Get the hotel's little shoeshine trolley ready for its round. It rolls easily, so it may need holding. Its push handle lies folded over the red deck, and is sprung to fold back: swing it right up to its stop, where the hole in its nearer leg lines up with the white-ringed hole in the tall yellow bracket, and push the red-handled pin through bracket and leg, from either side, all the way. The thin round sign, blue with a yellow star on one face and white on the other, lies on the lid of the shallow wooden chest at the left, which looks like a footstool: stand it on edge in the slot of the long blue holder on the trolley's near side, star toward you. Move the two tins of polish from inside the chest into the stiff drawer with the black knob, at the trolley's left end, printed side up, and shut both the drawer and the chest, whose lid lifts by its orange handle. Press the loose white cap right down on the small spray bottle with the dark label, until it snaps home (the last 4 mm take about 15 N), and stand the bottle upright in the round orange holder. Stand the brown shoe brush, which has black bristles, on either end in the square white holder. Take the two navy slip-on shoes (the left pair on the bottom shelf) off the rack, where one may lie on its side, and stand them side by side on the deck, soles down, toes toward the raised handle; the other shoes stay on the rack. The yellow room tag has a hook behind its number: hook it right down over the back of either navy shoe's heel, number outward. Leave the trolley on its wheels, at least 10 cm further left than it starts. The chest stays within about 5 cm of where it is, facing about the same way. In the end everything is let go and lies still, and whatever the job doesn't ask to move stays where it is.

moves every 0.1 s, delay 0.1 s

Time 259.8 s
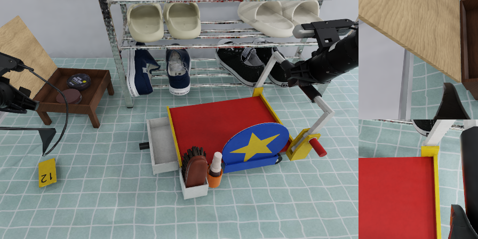C546 R569585365489582556598500519025 L400589360472555579586550496044

L524522489486509503500
L528523487485510502500
L525520488487509501500
L527520487487509500500
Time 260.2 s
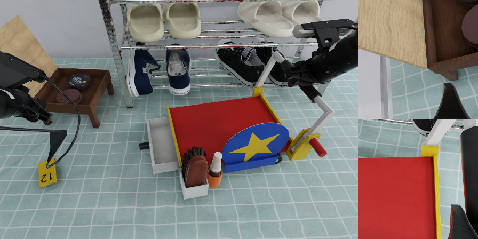C546 R569585365489582556598500519025 L409597356479568570583550477044

L531520485487511501500
L527517487489510500500
L528517485489511500500
L531518483488512500500
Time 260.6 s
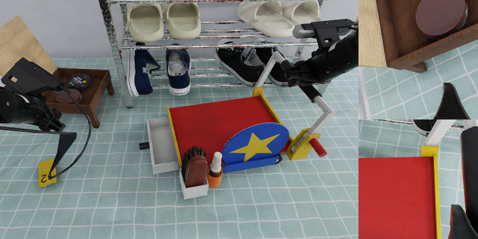C546 R569585365489582556598500519025 L417602353486576564580547462044

L527515484489511500500
L529515483489512499500
L532515481488514499500
L528512484490512499500
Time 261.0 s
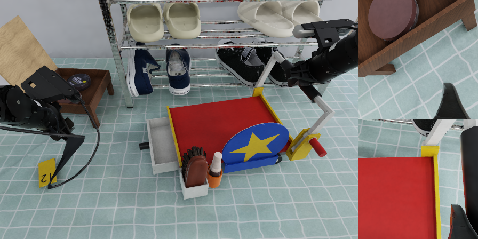C546 R569585365489582556598500519025 L427607348495583555574540446044

L531511488490514498500
L535511492489515497500
L541510496488519497500
L543510499488520496500
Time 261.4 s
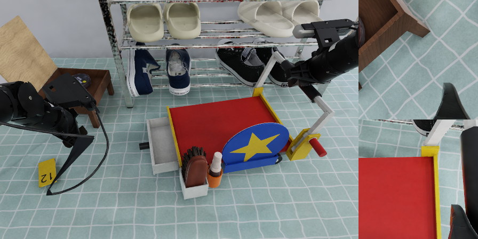C546 R569585365489582556598500519025 L439610345506590544564531429044

L544508499488521495500
L545507499489521495500
L545506497490522494500
L541505495491520494500
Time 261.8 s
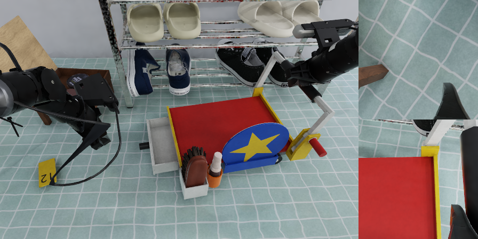C546 R569585365489582556598500519025 L453612346520594529546518413044

L531503495493515495500
L526502495494513496500
L522501496495511496500
L520501496496510496500
